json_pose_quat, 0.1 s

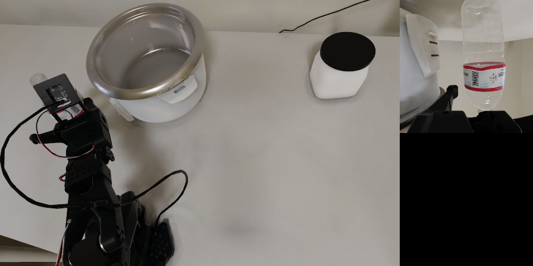R 188 151 133, 77 59 -23, -60 80 7, 99. Camera -8 -183 473, 43 24 -87, 19 -97 -17
{"arm": {"position": [0.188, 0.151, 0.133], "rotation": [0.578, -0.229, 0.751, 0.220], "gripper": 0.099}}

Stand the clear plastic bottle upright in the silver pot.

{"arm": {"position": [0.203, 0.171, 0.133], "rotation": [0.576, -0.237, 0.749, 0.225], "gripper": 0.098}}
